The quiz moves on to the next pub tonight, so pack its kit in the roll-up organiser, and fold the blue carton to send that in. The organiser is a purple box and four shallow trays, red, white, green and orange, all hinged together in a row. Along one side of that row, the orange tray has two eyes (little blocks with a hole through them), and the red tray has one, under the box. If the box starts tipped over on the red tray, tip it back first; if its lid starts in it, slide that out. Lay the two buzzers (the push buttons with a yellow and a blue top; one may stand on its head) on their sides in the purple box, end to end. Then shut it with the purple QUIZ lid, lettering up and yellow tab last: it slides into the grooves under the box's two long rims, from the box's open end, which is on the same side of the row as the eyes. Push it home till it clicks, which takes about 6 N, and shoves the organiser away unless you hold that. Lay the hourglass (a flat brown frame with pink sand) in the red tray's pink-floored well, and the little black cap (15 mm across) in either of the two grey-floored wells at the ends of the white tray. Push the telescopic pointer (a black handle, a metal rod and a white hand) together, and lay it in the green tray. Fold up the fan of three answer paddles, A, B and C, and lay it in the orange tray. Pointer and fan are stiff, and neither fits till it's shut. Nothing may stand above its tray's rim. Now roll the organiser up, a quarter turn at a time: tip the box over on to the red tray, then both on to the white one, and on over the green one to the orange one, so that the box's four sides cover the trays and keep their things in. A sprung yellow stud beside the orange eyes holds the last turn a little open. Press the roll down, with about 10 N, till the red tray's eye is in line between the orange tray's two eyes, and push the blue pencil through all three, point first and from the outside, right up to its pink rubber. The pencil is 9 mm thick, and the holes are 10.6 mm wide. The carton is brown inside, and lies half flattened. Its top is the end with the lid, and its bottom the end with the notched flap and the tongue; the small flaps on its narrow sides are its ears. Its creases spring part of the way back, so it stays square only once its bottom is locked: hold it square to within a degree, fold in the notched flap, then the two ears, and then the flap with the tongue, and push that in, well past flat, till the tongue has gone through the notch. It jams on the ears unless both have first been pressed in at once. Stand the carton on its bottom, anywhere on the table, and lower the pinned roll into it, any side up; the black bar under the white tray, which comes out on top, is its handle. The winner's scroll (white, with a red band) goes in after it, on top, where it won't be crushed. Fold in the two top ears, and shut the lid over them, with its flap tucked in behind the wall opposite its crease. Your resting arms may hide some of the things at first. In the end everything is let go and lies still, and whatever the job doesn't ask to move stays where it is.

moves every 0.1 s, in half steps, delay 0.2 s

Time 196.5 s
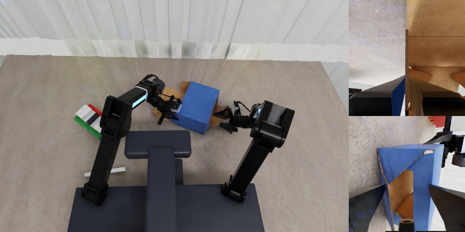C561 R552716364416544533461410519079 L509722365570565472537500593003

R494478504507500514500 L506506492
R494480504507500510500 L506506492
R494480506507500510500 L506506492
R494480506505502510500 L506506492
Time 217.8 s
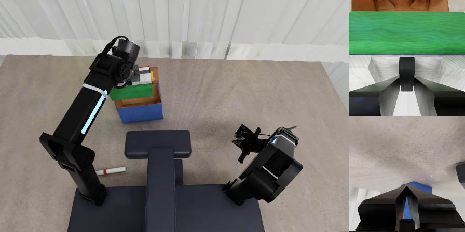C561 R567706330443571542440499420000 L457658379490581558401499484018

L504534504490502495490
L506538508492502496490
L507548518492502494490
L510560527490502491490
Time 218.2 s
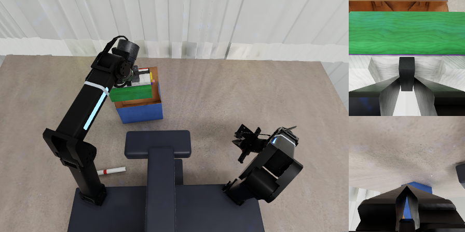C561 R567706330443571542440499420000 L456661380489582556401498484018

L514568527488504491490
L523574523487506489490
L529574512485508485490
L536572504487510481490
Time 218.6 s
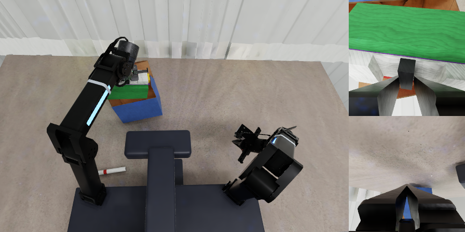C561 R567706330443571542440499420000 L452665386484581557402494480020

L526546498491506487490
L510522503498502496483
L500516504502500500483
L500524500500500500483
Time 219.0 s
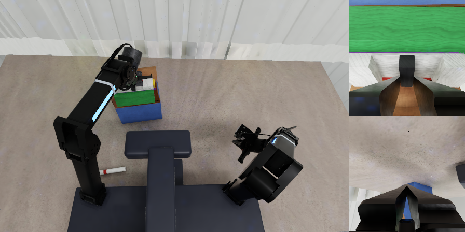C561 R567706330443571542440499420000 L457676387493585552401501485018

L500516496
L504510498
L504514498
L504516496
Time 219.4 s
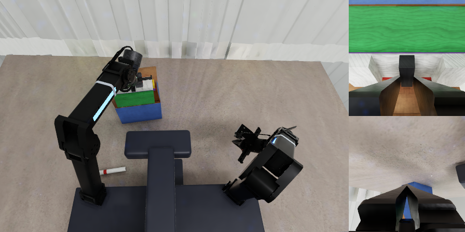C561 R567706330443571542440499420000 L456680387492585552401500484018

L504516496
L504516496
L504508496
L504500498
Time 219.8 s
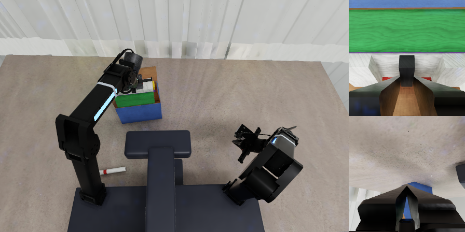C561 R567706330443571542440499420000 L456683387491585552401500484018

L504498498
L504498496
L504498496
L504498496
L504498496
L504500498
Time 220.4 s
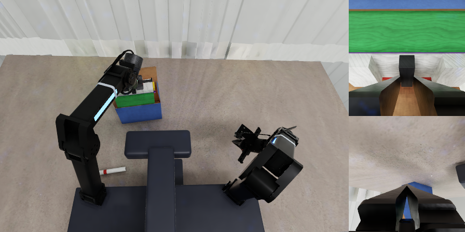C561 R567706330443571542440499420000 L456683387492585552401500484018

L504502498
L504502498
hold
hold
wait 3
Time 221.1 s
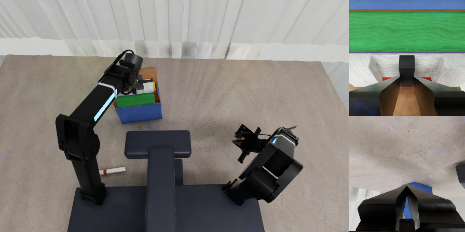C561 R567706330443571542440499420000 L457683387492585552401501485018

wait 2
L496522498510500501490
L492544498522500503490
L492562502520500503490
L493564510516498503490
L498568508506500500490
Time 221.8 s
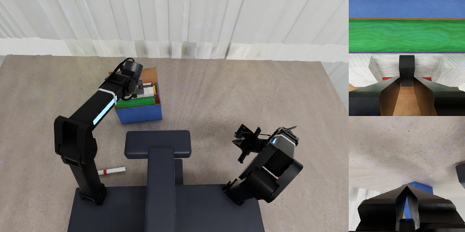C561 R567706330443571542440499420000 L457689385493582557401501485018

L496582496494500502490
L496568492488500501490
L501554490488512503490
L504526496494522502490
